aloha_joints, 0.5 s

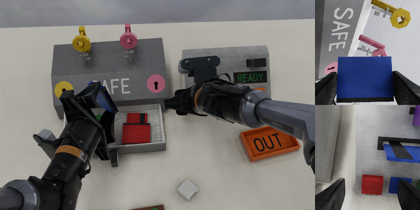R joints 26 121 -74 -39 22 62, 438 -67 50, 56 6 -83, 8 -100 -2, 59. L joints -35 99 -25 -19 -56 -106, 370 134 156, 94 -27 -21, 29 33 90, 62. Camera -16 37 729, 55 -2 -84, -4 -100 0
[-0.612, 1.720, -0.437, -0.331, -0.982, -1.850, 0.63, 0.455, 2.115, -1.294, -0.686, 0.379, 1.081, 0.60]

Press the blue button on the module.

[-0.612, 1.720, -0.437, -0.331, -0.982, -1.850, 0.22, 0.457, 2.050, -1.256, -0.678, 0.401, 1.078, 0.67]
